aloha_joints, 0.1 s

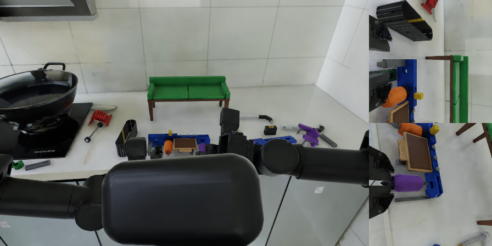R joints -88 -56 91 -130 -130 -4 -69, 508 -97 31, 71 14 -69, -5 -96 -26, 8. L joints -94 47 -119 -127 85 -20 75, 543 98 41, 96 -5 -26, -5 -100 0, 34. Camera -67 20 562, 83 -7 -55, -8 -100 0
[-1.633, 0.828, -2.076, -2.220, 1.483, -0.347, 1.308, 0.42, -1.527, -0.976, 1.582, -2.275, -2.260, -0.067, -1.201, 0.10]

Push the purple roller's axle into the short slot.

[-1.633, 0.828, -2.076, -2.220, 1.483, -0.347, 1.308, 0.44, -1.530, -0.979, 1.581, -2.269, -2.261, -0.058, -1.192, 0.00]
